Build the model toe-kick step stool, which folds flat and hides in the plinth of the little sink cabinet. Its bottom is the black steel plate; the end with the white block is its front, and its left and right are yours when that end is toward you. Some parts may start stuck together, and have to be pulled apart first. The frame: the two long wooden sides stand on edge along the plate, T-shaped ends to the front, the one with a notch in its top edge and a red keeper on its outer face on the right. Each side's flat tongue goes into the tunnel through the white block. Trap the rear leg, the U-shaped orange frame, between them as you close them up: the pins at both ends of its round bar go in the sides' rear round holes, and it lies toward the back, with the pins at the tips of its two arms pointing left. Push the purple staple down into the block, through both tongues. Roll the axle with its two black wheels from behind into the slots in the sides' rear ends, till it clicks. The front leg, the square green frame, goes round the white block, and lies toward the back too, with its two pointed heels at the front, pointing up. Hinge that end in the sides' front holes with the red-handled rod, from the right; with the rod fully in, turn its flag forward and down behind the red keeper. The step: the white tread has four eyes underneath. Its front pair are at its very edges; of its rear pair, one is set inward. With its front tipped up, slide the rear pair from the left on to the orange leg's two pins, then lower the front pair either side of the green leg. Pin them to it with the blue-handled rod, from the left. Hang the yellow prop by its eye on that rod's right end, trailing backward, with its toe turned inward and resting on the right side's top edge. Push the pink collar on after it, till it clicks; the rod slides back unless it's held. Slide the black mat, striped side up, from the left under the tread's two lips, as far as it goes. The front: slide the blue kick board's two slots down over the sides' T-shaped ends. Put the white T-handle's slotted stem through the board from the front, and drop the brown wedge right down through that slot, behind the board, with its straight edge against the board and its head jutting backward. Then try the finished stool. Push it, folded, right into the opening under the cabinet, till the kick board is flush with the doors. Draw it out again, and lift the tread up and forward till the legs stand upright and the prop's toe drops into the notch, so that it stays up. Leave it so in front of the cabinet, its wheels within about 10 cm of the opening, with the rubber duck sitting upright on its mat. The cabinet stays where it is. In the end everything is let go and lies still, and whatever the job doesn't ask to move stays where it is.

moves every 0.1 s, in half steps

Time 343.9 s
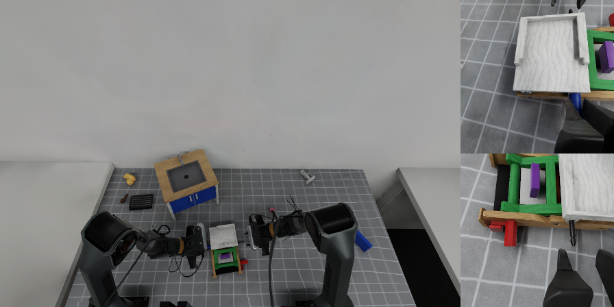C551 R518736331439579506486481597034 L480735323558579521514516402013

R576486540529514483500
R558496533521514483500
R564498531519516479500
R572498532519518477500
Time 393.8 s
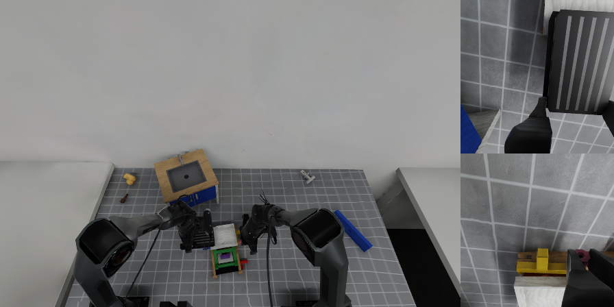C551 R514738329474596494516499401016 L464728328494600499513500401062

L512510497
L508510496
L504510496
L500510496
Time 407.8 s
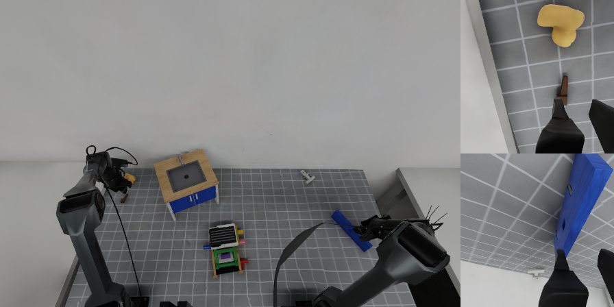C551 R623724339473587541416500446039 L385729379500600500598500479031

hold
R500522502 L500524510
R502542504502502500500 L501544518498498500500
R502540506 L501542516
R499536510 L500542510
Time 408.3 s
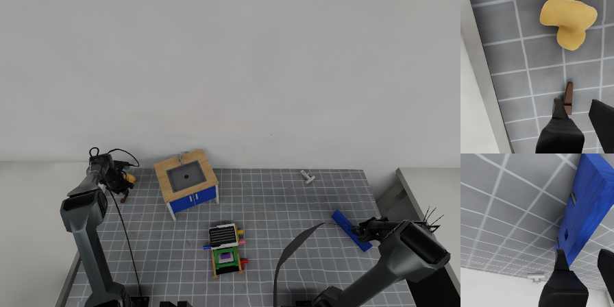C551 R623729339472587542416499446039 L385735379501600497598499481031

R495530512 L502536510
R491528512 L501532514
R491526512 L501530512
R489522513 L503524512
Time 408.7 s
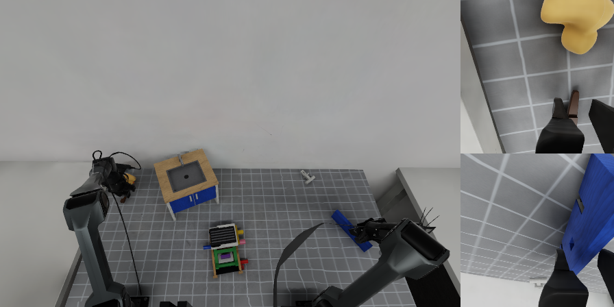C551 R623733340473587542415500447039 L385741380501600497598498481031

R491520510 L502520510
R490516508 L502516508
R490516508 L502510508
R490516508 L502506506
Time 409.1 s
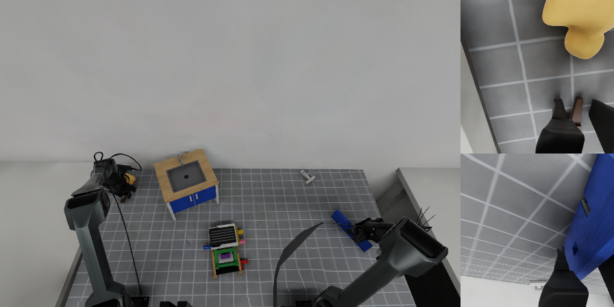C551 R622735341473587542415500447039 L384743380501600497598499481031

R491518510 L502502506
R490516508 L502502506
R492512506 L502502504
R494506504 L502502504
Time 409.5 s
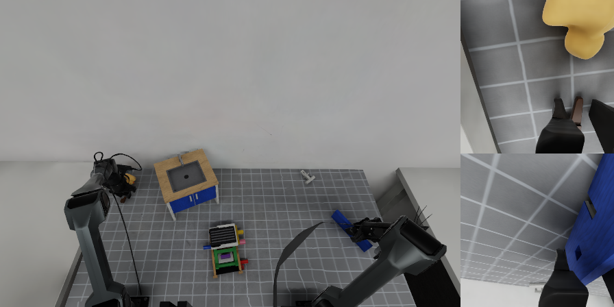C551 R622737342473587542415500447039 L384743381501600498598499481031

R494504502 L502502504
R494504502 L504502502
R494504502 L506502498
R496504502 L504502496
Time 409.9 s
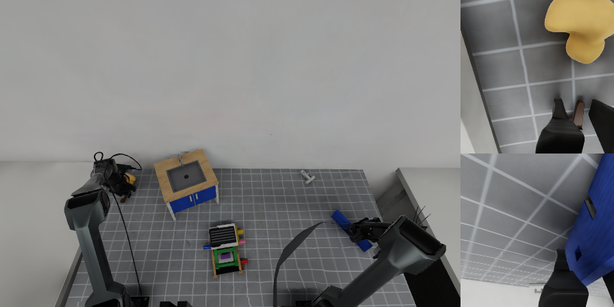C551 R621737342473587542415500447039 L384743381500600499598500481031

R498502500 L504502496
L504502498
R498500500500500500461 L504502498498500500470
R500500500500500500461 L504502498498500500470
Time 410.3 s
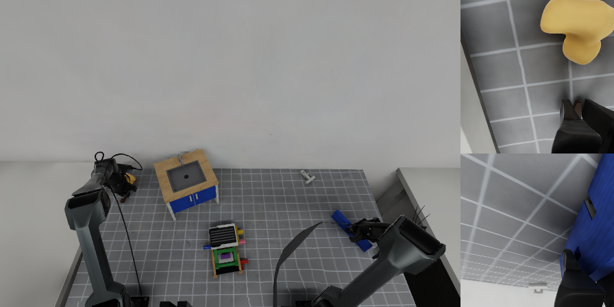C551 R621737342474587542415500447018 L385743381500600499598500480012

R500500500500500500476 L500502496498500500486
R500500500500500500488 L496502496500498500493
R500500500500500500488 L498502496500498500493
R500500500500500500488 L498502496500498500493
L496502496
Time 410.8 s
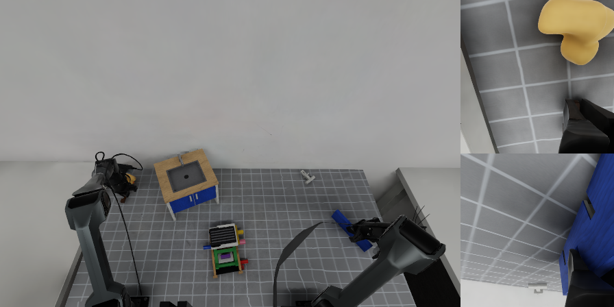C551 R621737342474587542415500447013 L385743381500600499598500480008

L498502496
L498502496
hold
hold
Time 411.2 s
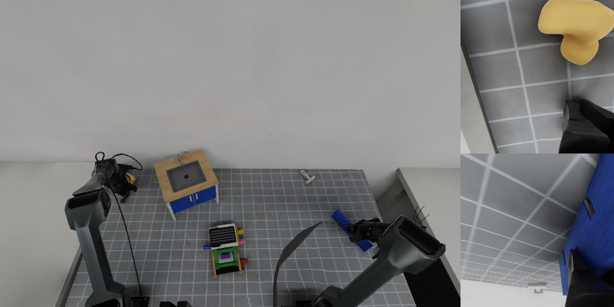C551 R621737343474587542415500447013 L385743381500600500598500480008

hold
R498474500 L502474498
R494446500 L504448498
R468438496500494500490 L516424495504496498493
R439440491500488502490 L528404495508490496493
R419450486498484502490 L536396498514488495493
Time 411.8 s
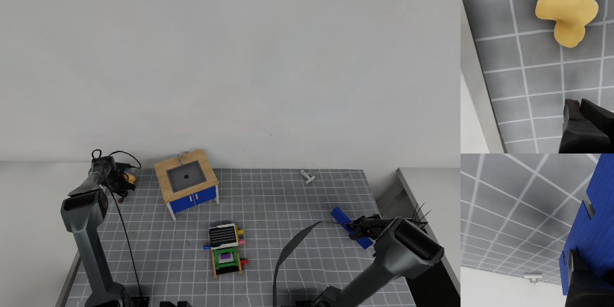C551 R616729342473587542417501445013 L386735378501600498599499484008

R441468489498488502490 L532422506512490495493
R441472487498486502490 L540428502512490493493
R435474481500486502490 L548424496512488493493
R421470476500484502490 L556412489514486491493
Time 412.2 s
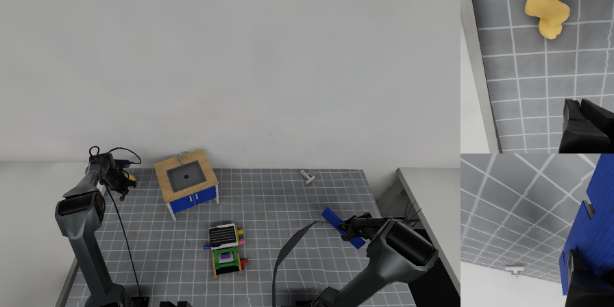C551 R605725340470587539421500439013 L392726376503600502599497490008

R439476483500486502490 L544428498514490493493
R441478483500486500490 L546430494514488491493
R435478477500484500490 L549426486514486491493
R420476470500482500490 L557418481513484489493
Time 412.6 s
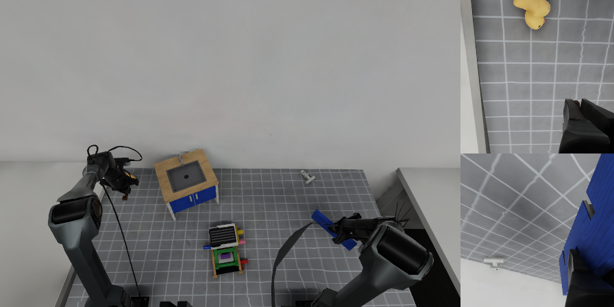C551 R594722336467587537426500433013 L398717371506600505600494498008

R443482477500486500490 L544432492514490493493
R443486477500484500490 L545434488514490491493
R435486475500482500490 L551434477513488489493
R421484472500478500490 L559426469513486487493
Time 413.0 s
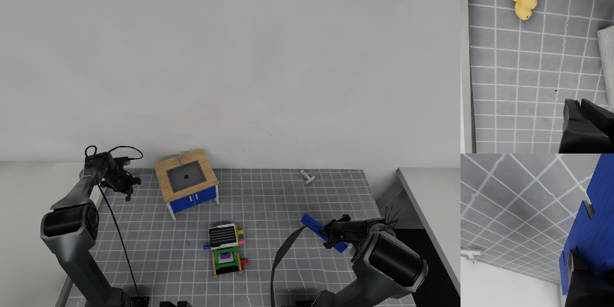C551 R584720332464587533432500427013 L405709366509599509599490505008

R443488479500484500490 L545438484512490491493
R443490481500482500490 L547440480511488489493
R433490479500480500490 L553440469511486487493
R419490476500476500490 L562436459511482485493
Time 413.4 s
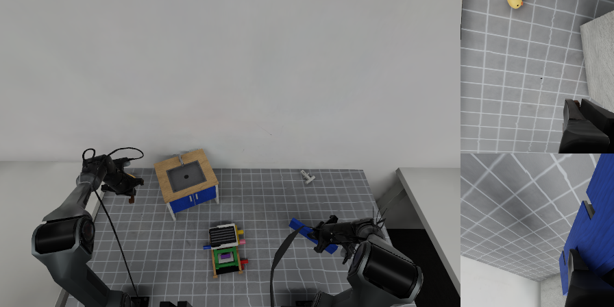C551 R572719329460587529441500419013 L411702360513598513598486512008

R443492483500484500490 L549446476511488487493
R445494485500482498490 L549454478509486486493
R437492485502480498490 L555456475507482484493
R423492480502474498490 L564454467505476480493
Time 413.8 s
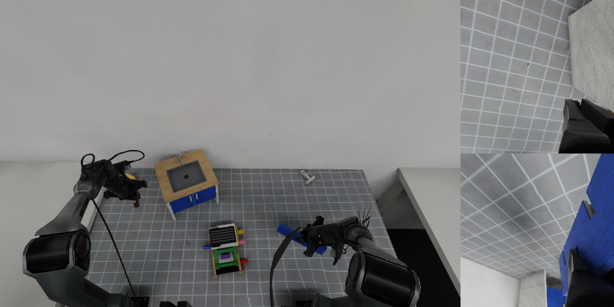C551 R561718326457587523452500412013 L419697354518597516595479522008

R445494485500482500490 L549460480505484484493
R447494481500484500490 L547464484503484484493
R441492473502480500490 L549466484503482482493
R426492466502476500490 L557466479501478480493
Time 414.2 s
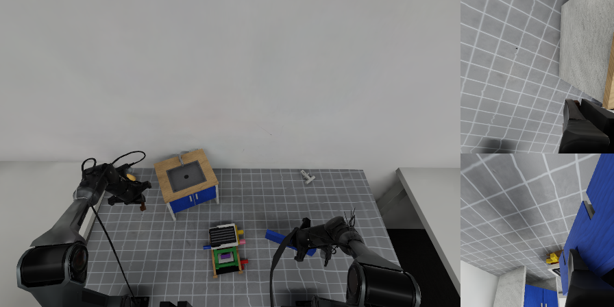C551 R550718321454587517465500406013 L425694349523596516590473533008

R449492477500482502490 L545468488503484484493
R449494477502482502490 L544470490501484484493
R439494473502480502490 L547472488499482482493
R426494464502474502490 L553470483497478480493
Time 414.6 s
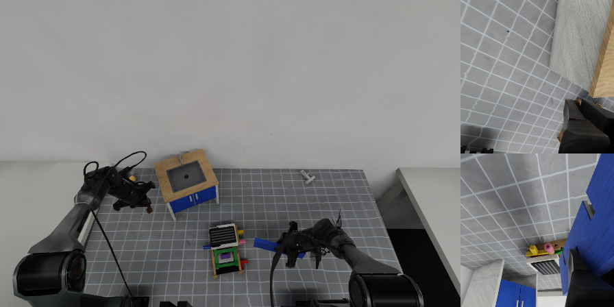C551 R540717316452587511478500402013 L431693346528594516584467543008

R420496468500474502490 L555470483495478480493
R419500474502476502490 L555470483495478478493
R417502478502476504490 L555470481493478478493
R443500491502486504490 L541472488497486484493
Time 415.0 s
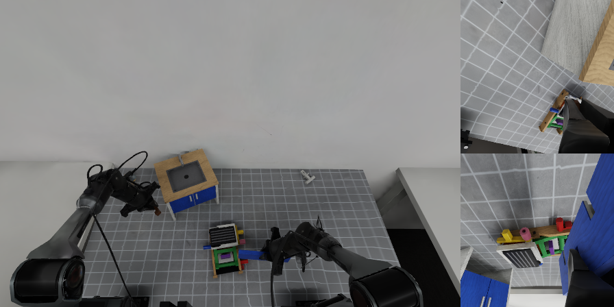C551 R527718310450587503494500400013 L438691343535593515574463556008

R442502495502488502490 L539472488497486484493
R432506495502486502490 L543472484495484484493
R418510494502484502490 L549470480493480480493
R440504499500490502490 L539472486495486484493
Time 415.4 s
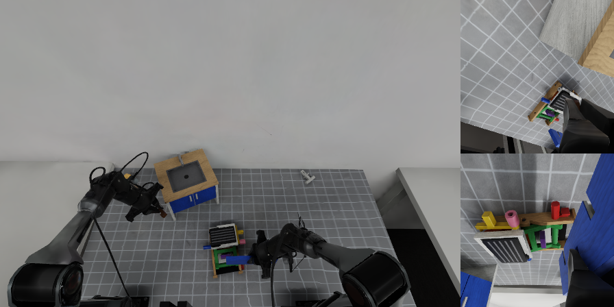C551 R517720307450586498505500400013 L443690340539591513565462566008

R440508495502490502490 L539472486495486484493
R431512485502488502490 L541472482493484484493
R421516478502486502490 L547470478491482482493
R441508489502492502490 L537472484493486484493
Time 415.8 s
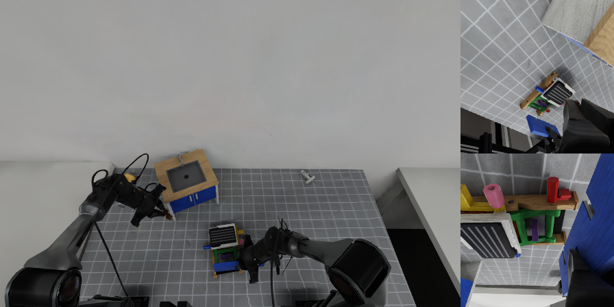C551 R506723303450587494512500401013 L448689336544589511556463574008

R445516487502492502490 L545474480489484483493
R443526481502490500490 L557474475485478479493
R455530486502492502490 L569478473479474477493
R474526497 L573484474475472477493
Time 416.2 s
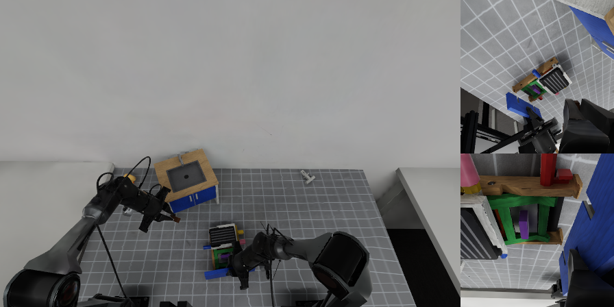C551 R499728300451587491517499401013 L456689332550586507542468585008

R486514507 L575496484471472479493
R492504506 L578508492469472482493
R496500502 L578526502469472486493
R496498502 L579536510469474490493
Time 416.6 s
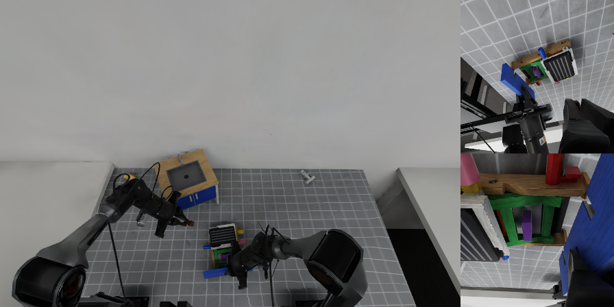C551 R499729301450586492517500401013 L467693329555584498527485595008

L565530515480480491493
L563534515480480495493
L565538515480480497493
L563538515480480497493
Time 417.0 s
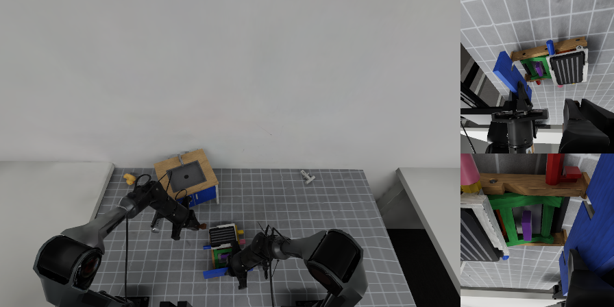C551 R499729301450586492517500401013 L475702328555583491516500599008

L563542513482480499493
L563542511484480499493
L563540509484480499493
L547520512490486499493
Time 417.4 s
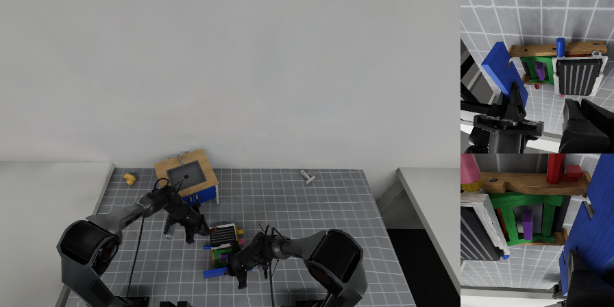C551 R498729301450586492517501401013 L482712328553584486506512599008

L541514510494488498493
L539512510496490498493
L538514508496490498493
L534512508496490498493
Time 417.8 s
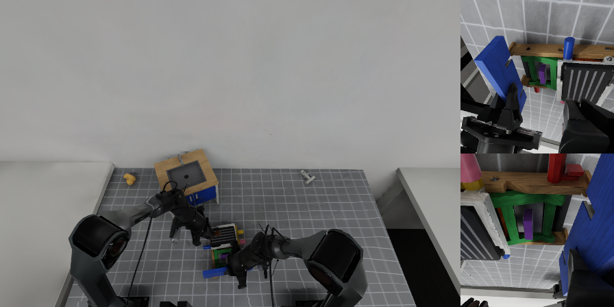C551 R498729301450586492517501401013 L486717327552584484500518598008

L531506510498492498493
L529502513498492496493
L529500513500494496493
L529498513500494496493
